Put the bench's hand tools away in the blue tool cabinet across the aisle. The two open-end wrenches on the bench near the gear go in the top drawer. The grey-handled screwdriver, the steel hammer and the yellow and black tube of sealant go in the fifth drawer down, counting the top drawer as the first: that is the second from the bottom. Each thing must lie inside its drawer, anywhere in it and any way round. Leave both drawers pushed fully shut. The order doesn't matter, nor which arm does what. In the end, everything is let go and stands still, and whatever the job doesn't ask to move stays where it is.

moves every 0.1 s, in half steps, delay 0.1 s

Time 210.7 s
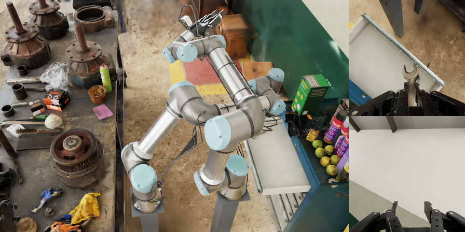C547 R555683581575462554537457418056 L627830549500600500429500571014

hold
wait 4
L511522509
L542582532
L581666559
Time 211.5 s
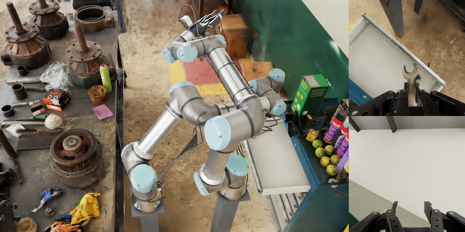C547 R555683581575462554537457418056 L629833550499600500430500571014

L611752582
L594724572
L591764574
L560698554
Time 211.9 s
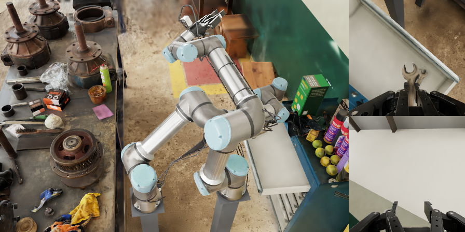C547 R555683581575462554537457418056 L641861558499600500430500571015

L554712551
L539684543
L526638532
L516590520
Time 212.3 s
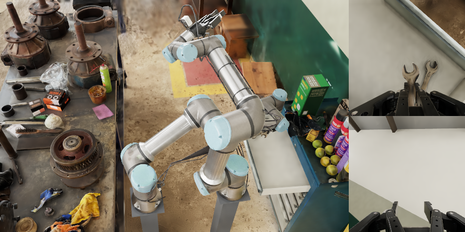C547 R555683581575462554537457418056 L646881563499600500430500571014

L506550513
L503524506
L501512504
L500506504
